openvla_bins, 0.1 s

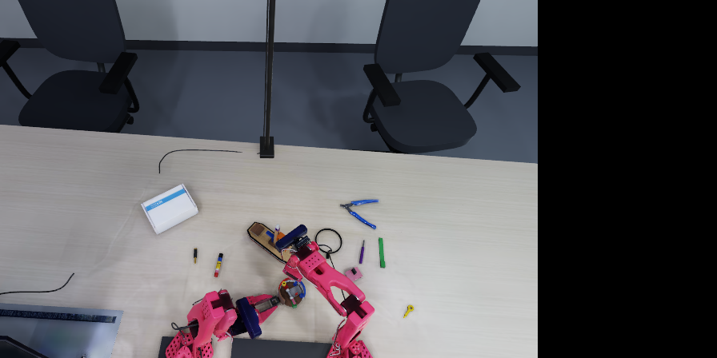R 61 245 827, -6 50 86, 52 -72 46, 11. L 4 314 828, 80 -7 60, 44 75 -49, 19. Camera 878, 3 -56 -82

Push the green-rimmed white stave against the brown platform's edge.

130 126 129 130 141 159 21 128 128 128 128 128 128 0
